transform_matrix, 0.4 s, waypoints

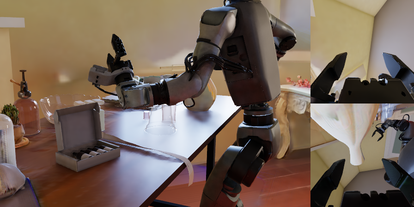R 148 -222 170, 54 84 5, -83 53 16, 81. L 275 251 254, 60 -30 74, -60 45 66, 81. Camera -380 1044 308, 53 -82 -21, -84 -54 1
right matrix: -0.110 -0.833 0.543 0.148 0.132 0.529 0.838 -0.222 -0.985 0.164 0.052 0.170; gripper: 0.081
left matrix: 0.538 -0.597 0.595 0.275 0.838 0.454 -0.302 0.251 -0.090 0.662 0.744 0.254; gripper: 0.081

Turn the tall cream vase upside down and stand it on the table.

right matrix: -0.020 -0.823 0.568 0.178 -0.007 0.568 0.823 -0.222 -1.000 0.012 -0.017 0.165; gripper: 0.082
left matrix: 0.540 -0.591 0.599 0.275 0.838 0.449 -0.312 0.250 -0.085 0.670 0.738 0.254; gripper: 0.082
